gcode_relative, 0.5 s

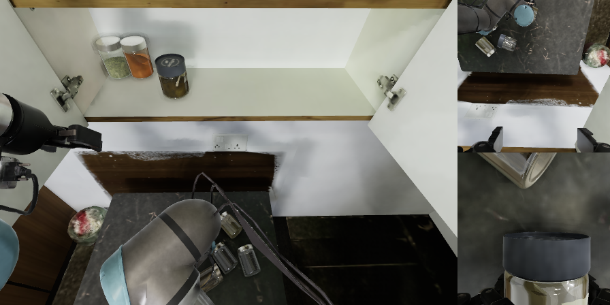R 282 251 31, -1 1 -100, -92 38 1, 85. L 375 299 785, 50 0 -87, -1 100 -1, 87. Camera 77 -2 1115, 65 -2 -76, -2 -100 1

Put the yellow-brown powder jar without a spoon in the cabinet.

T1 G91 G1 X0.0 Y-0.6 Z83.8 A-0.1 B0.1 C0.0 S59.6
T2 G91 G1 X0.0 Y0.0 Z0.0 A0.0 B0.0 C0.0 S87.6
